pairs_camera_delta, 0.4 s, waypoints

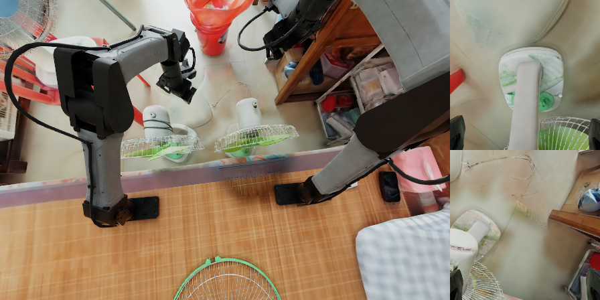R 169 -306 449, -5 -11 99, 81 -58 -2, 92. L -193 -227 640, -12 25 96, 87 49 -2, 92. Camera 901, 5 -21 -98

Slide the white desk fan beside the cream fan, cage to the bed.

R: position x=+0 y=+0 z=+0 rotation rx=+0.1 ry=+0.0 rz=+0.0 grip=+1 | L: position x=+4 y=-10 z=-3 rotation rx=+2.2 ry=+0.4 rz=+0.1 grip=+1
